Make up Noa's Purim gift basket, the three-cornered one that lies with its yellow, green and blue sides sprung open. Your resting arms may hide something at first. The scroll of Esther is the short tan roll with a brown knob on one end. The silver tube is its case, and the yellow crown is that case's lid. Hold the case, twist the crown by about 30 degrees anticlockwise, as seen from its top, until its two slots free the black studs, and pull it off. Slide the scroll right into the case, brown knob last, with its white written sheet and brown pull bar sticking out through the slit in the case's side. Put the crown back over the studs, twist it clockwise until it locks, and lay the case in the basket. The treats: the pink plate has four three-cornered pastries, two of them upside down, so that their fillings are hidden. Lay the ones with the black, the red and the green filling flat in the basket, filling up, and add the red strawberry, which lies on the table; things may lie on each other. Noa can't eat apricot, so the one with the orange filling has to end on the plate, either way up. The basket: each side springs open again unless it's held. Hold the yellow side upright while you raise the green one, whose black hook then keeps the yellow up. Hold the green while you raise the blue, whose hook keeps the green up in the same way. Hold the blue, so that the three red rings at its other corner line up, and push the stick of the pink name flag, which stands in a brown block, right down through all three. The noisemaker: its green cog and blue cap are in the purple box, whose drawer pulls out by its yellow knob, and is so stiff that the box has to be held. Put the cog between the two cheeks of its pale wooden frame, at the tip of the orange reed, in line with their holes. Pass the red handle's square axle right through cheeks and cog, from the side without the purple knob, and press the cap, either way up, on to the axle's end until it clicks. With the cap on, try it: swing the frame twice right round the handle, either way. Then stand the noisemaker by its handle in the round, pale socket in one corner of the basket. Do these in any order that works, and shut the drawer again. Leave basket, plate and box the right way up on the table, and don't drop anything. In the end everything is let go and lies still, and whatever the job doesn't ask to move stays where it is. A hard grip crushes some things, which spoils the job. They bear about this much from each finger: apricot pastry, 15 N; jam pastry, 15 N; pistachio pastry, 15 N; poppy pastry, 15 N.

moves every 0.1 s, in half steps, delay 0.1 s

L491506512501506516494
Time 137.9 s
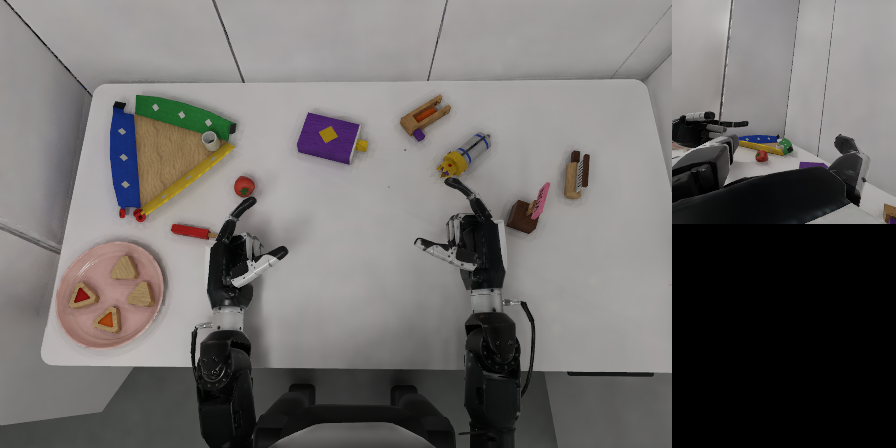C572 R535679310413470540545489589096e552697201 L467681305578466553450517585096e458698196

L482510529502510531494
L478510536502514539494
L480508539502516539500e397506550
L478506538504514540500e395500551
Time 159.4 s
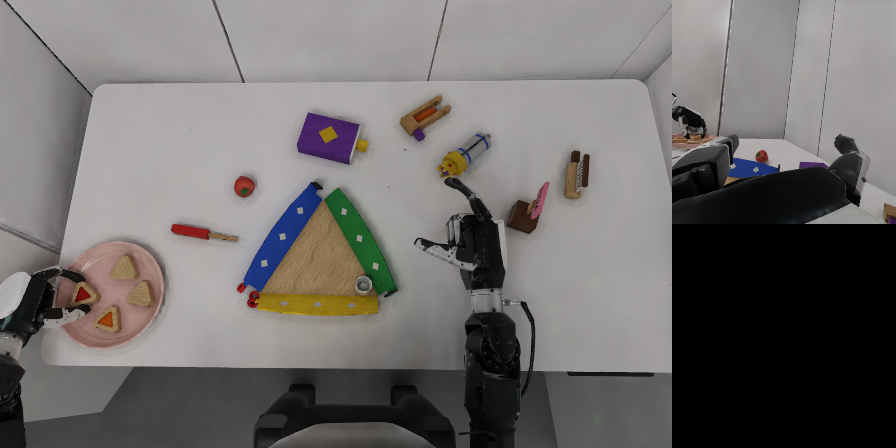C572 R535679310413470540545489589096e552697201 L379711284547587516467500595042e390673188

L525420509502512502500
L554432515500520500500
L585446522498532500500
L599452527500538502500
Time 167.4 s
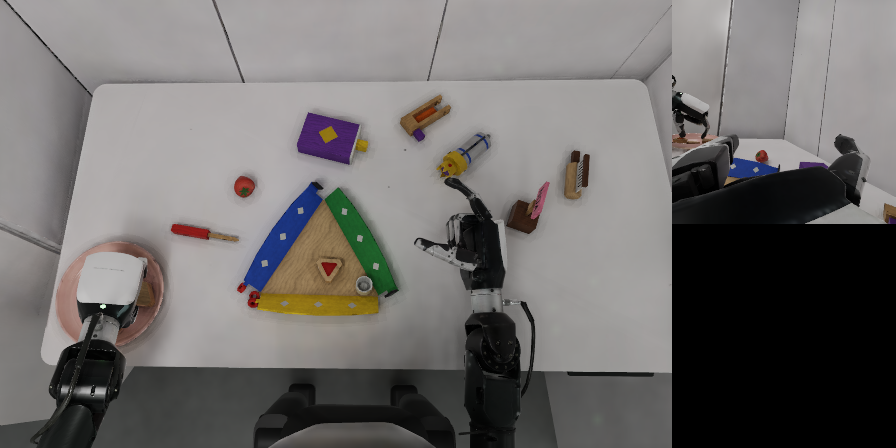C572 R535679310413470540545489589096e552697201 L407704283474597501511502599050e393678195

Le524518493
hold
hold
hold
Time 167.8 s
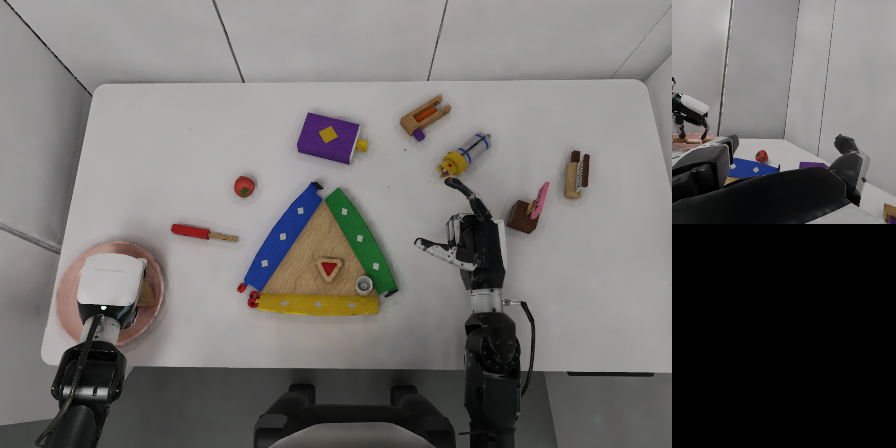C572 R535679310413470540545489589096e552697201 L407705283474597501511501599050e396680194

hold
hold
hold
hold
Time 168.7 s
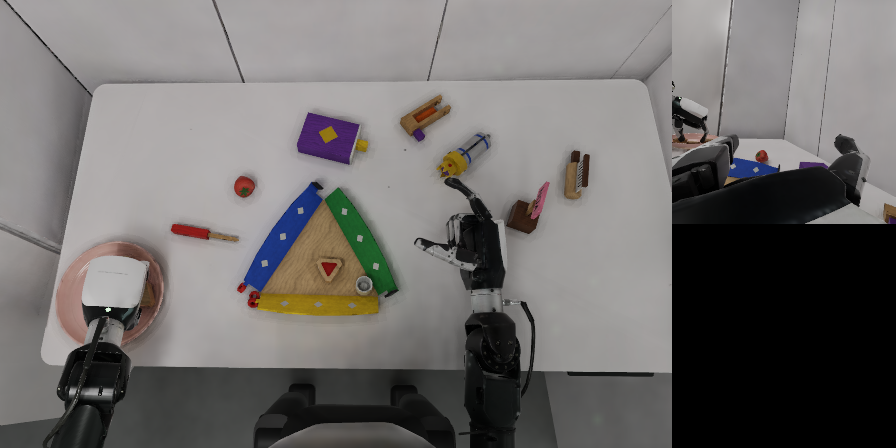C572 R535679310413470540545489589096e552697201 L407708283473596501511502599050e399682192

L500516500
L500516500500500500495
L502516500500500500495
L502512498500500498494
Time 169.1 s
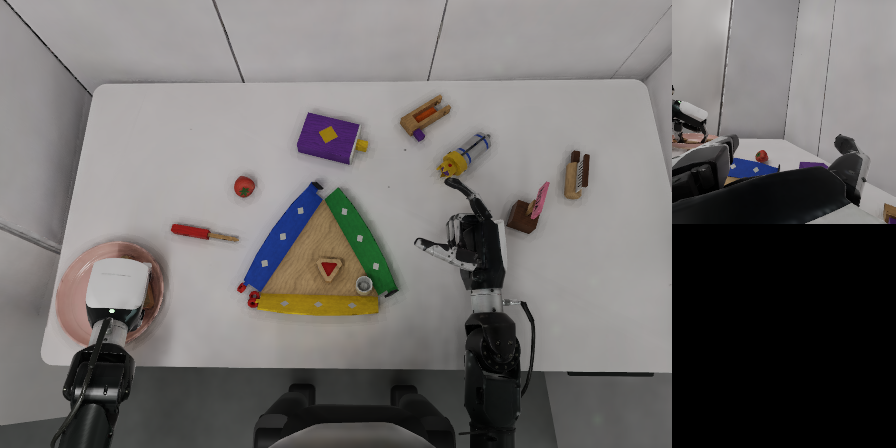C572 R535679310413470540545489589096e552697201 L407711283473596501510502600049e402684191

L504508499500502498492
L504504499500502500492e509506498
L504502501500502500492e510506500
L504502501500500498492
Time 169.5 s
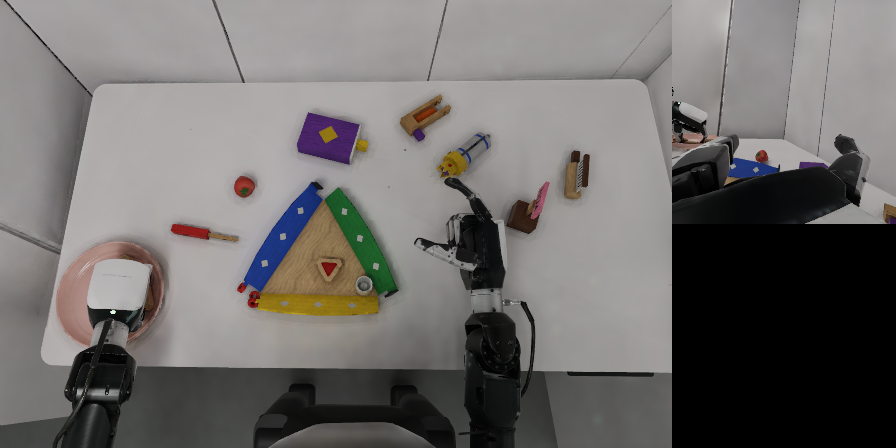C572 R535679310413470540545489589096e552697201 L407712283473596502510501599042e403684190

L502502500500500498495
L500502500500500500495
L500502500500500500506
hold
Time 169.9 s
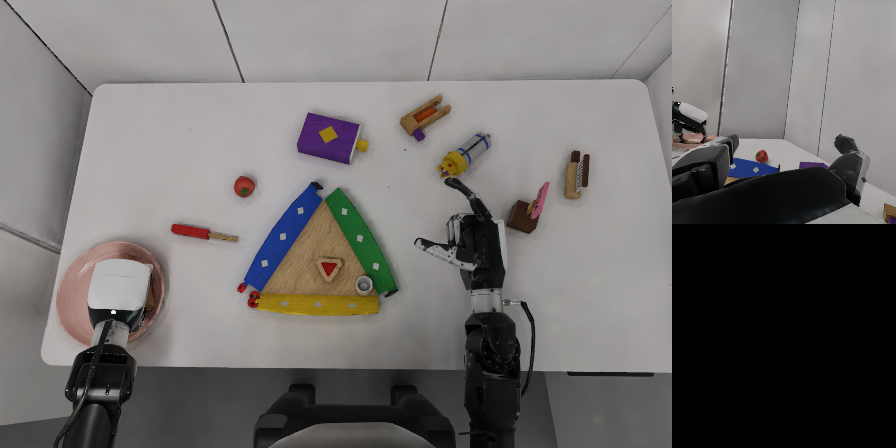C572 R535679310413470540545489589096e552697201 L407712283473596502510501599041e404685190

hold
hold
R485496501509496488492 L498462508504500501500
R469492502519490475492 L499420516510502502500
R461486502523488470492 L513422517504502491500
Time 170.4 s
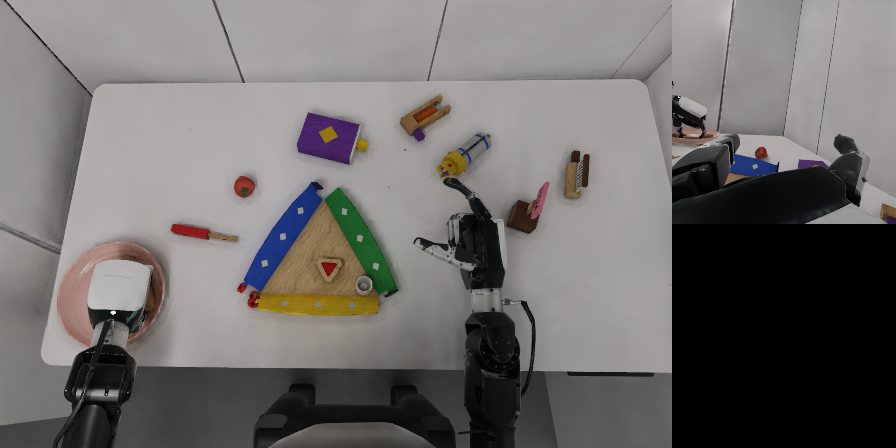C572 R534679310411474538543483588093e552697202 L408710282475597501510502599041e403685191

R462488504523488470500 L523440515494502480500
R463488502522488472494 L535462518489504473500
R462488504523488470500 L541464529494504470500
R462488504523488470494 L544464534496504469500
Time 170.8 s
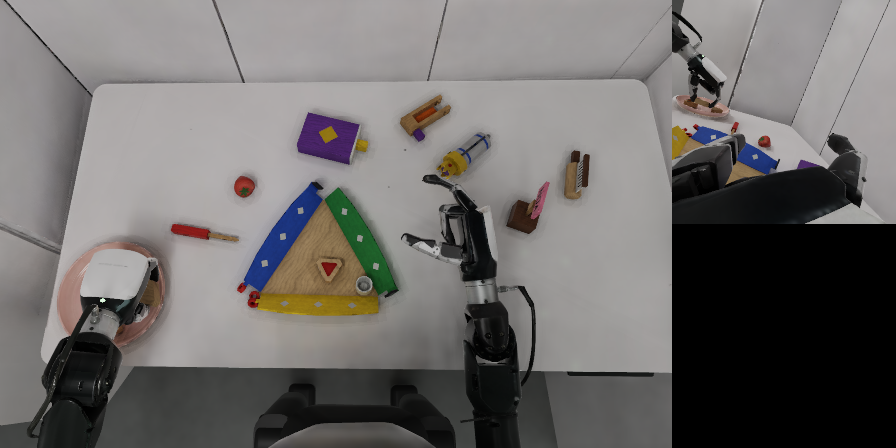C572 R527677310405488529531461587083e556697207 L415703283491599494514507599041e399683200

R465486503523488470495 L546464534494506468500
R465488503522488472493 L544466534492506468500
R465488503522488472495 L544466534495504466500e482486556
R464488505522490472495e537494536 L546468534495504466500e481482549
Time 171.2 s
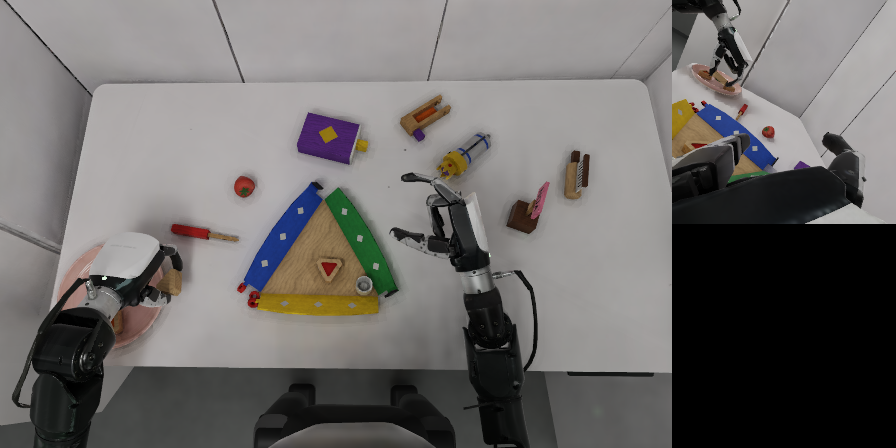C572 R520675311403504522516443581073e560697212 L426698287516598486521510597041e398683210

R467486503522490472500e543492538 L545472530492506470500
R469488502520490474495 L547474530492506468500
R471488502519490477500 L549472531493506466500
R475488503517492479500 L551474529491506465500e493488542
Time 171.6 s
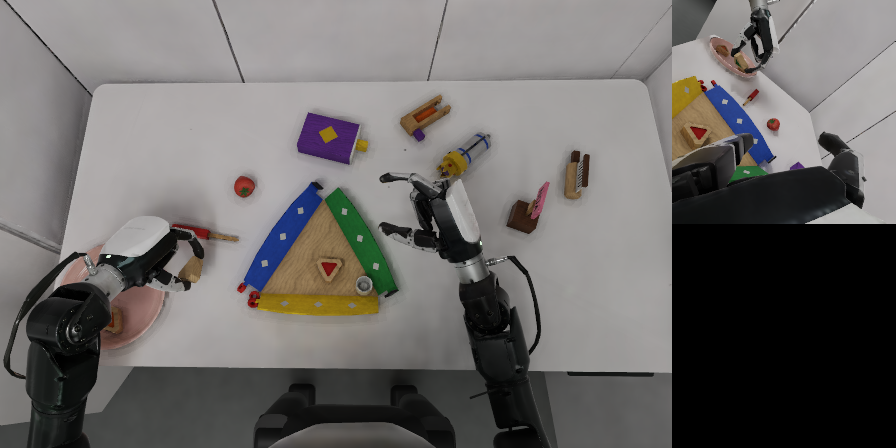C572 R514673311404520517499431573066e566696219 L436694292537590478528512595041e397682218

R479488504516494481500e542486533 L551474529491504465500e489484541
R482486500513494486495e548484533 L545478530490504469500
R482488498511492486495 L547478530491506467500
R484492499511494488500 L553474530491506465500e511498537
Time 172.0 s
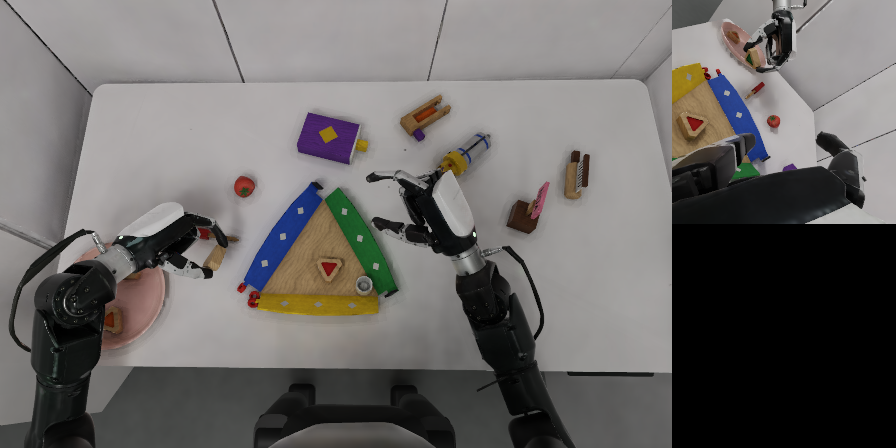C572 R510671311406529516488425565061e572694224 L446691296557576469535512593041e398681225

R487494501509496488500 L555474528491506465500e507494534
R492498500506498493500e535486520 L550478527492506468500
R496496499e541484519 L547480528492506468500
L556478526491508465500e524504534
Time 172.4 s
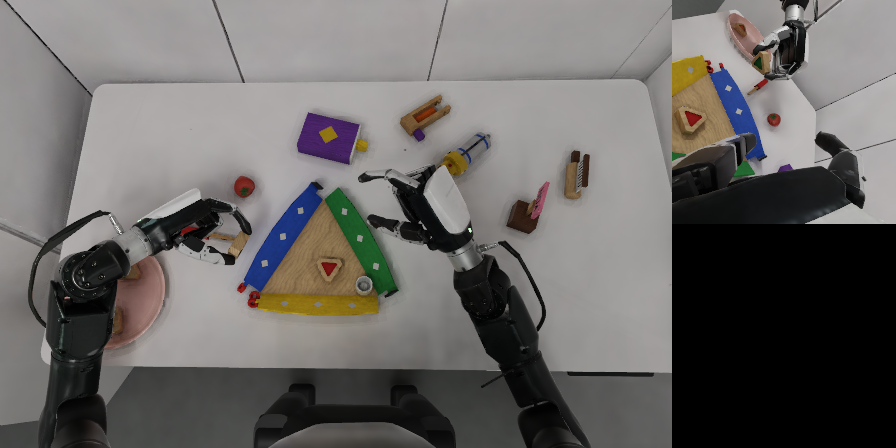C572 R508670311407534516482423561060e576692227 L456687300573557461542509591041e401682231

L558476526491508465500e519500535
L554482526492508468500
Re526486512 L554482526491506465500
Re532484515 L558480525489506463500
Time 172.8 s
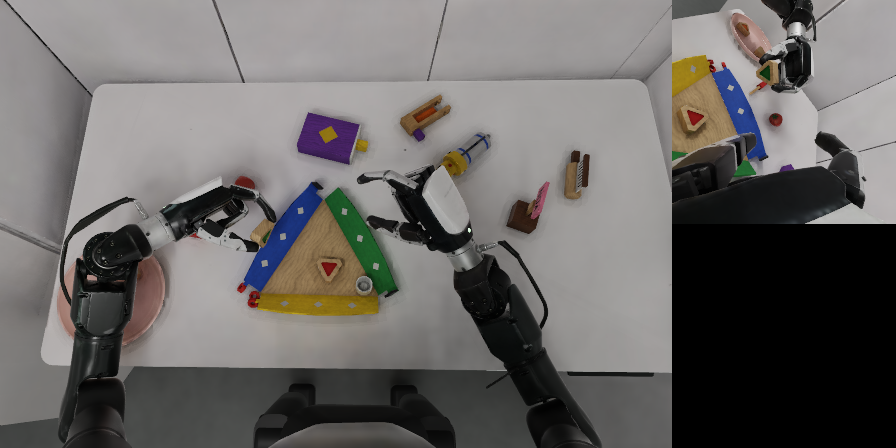C572 R508670311407534515482423561060e579691229 L467683304582534454548505588041e407684237

L558478525489508463500e534504534
L558476525491508465500e529500535
L556482524490508469500
Re526486514 L557480522491508467500
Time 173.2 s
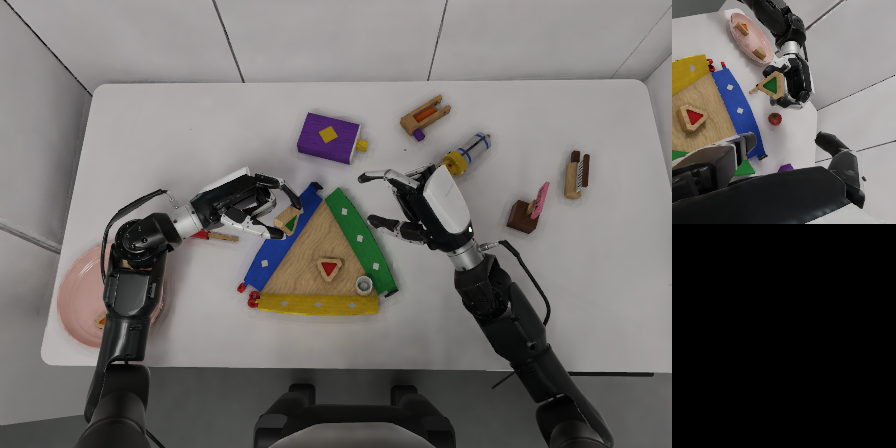C572 R508670311408535515481423561060e582689230 L477679309585508448552499585041e415686242

Re529484516 L557480520491508465500
L553480519492508468500
L549480519492506472500e539498529
L543480517493506474500e531494527
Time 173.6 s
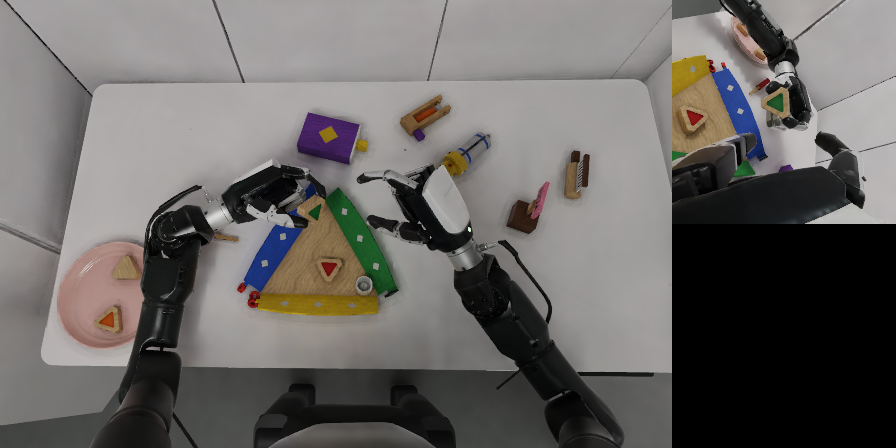C572 R508670311408535515481423561060e585687232 L487677312582485445555493583041e426687247

Re520486512 L538486514496506481500
Re523484515 L534488511495506483500
L531486509495506483500
L525486507497504485500
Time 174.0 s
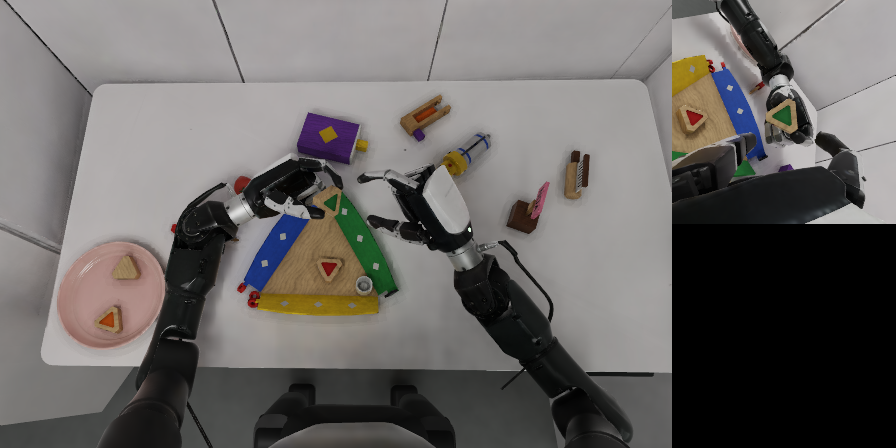C572 R508670311408535515481423561060e587686233 L493675315577471444556489582041e432687251

L520486504501504488500
L512488502501504494500e501492513
Re512490509 L504488503e494494509
Re511492508 L500494502
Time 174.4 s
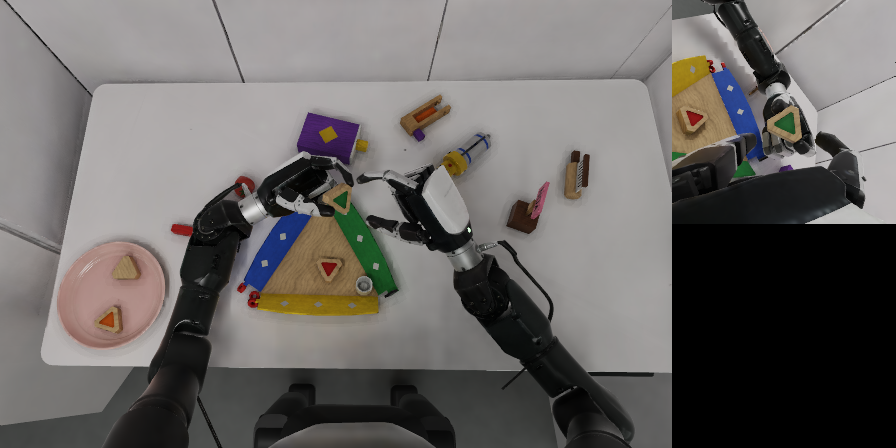C572 R508670311407535515481423561060e587686234 L497673315573464442557486581041e436687253

L495496503
L497494504
L497494504
L498494502
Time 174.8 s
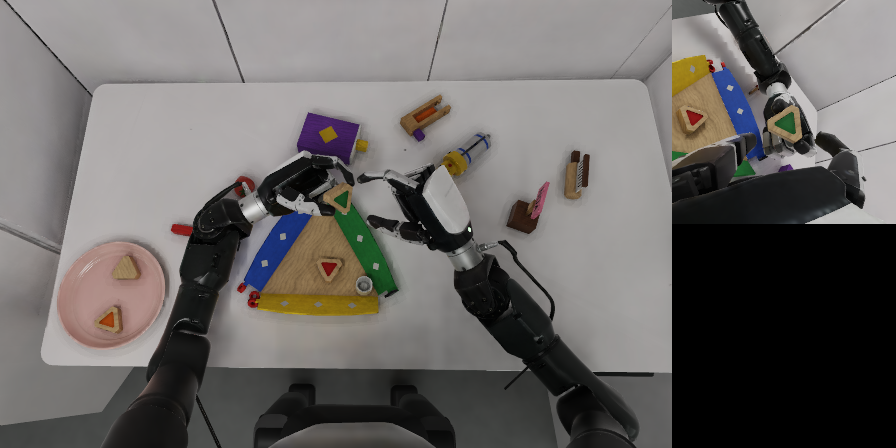C572 R508670311407535515481423561060e588685234 L497673315573464442557486581041e435686253

hold
hold
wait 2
R483508503501496494500
R470514506504492491500
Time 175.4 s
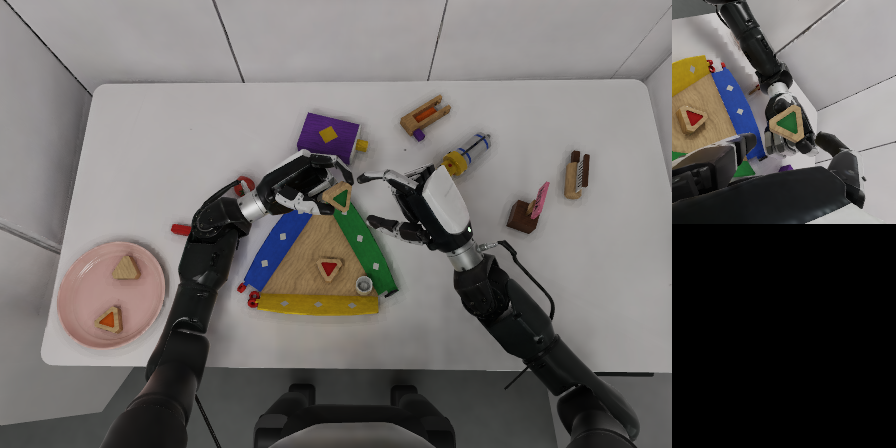C572 R508670311408535515481423561060e588685235 L497673315573465442557486581041e435686254

R466514507504490491500
R468514506504492493500
R474510505503496496500e498490528
R479508504e501490525
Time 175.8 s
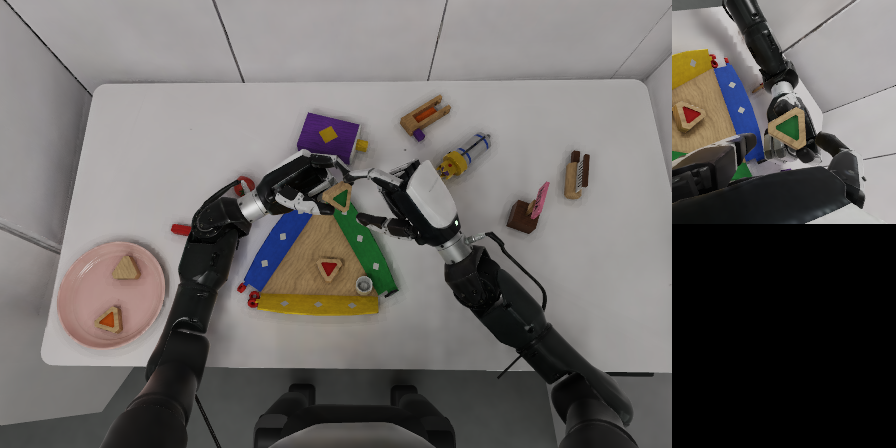C572 R503672313409539512475422558060e587684239 L497673315573465442558486581041e435686254

R481510502
R485510505
R487510505
R483506505
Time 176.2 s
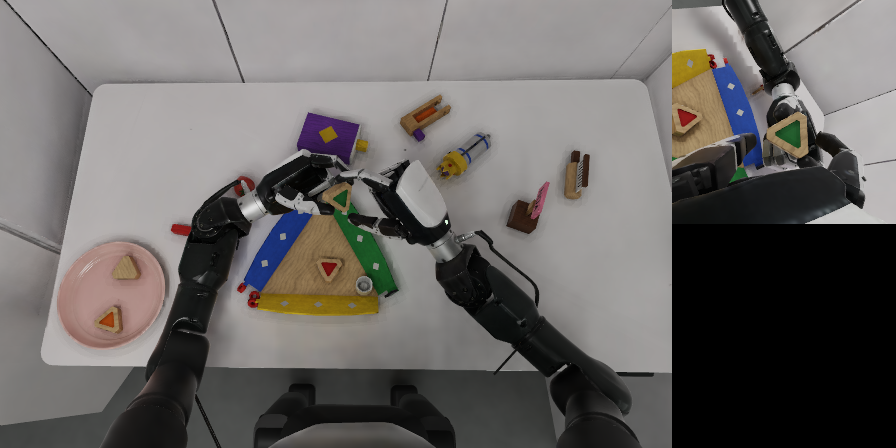C572 R500674313409539511474423558060e586683242 L497673315573465442557486581041e435686254

R487504501
R494502501500500500495e504492511
R498502502500502498495e508492510
R498504500500500498492
